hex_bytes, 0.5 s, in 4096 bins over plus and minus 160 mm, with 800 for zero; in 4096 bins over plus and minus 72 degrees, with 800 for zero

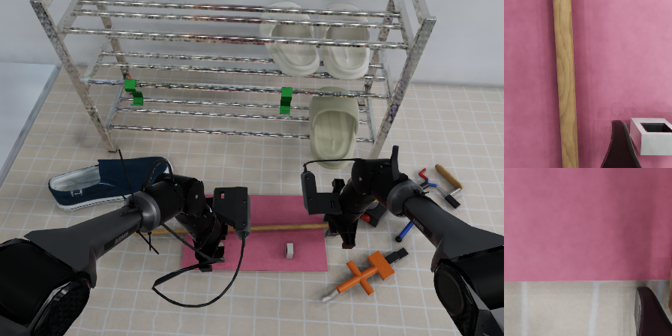R 170 752 383, -16 98 8, -4 -9 99, 27. L -66 732 323, 21 98 1, -1 1 -100, 41. Camera 764, 0 81 58, 100 0 0

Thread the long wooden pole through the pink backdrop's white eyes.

800801807800800800BD97FD7FB801800800800982
